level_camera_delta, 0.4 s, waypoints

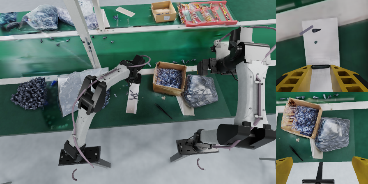R 318 562 421, -5 90 43, 100 3 5, 94. L -46 838 555, 4 94 35, 99 2 -16, 28. Camera 871, -2 87 49, 100 3 0

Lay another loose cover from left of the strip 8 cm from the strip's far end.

R500500500500500500500 L503512499498500499490
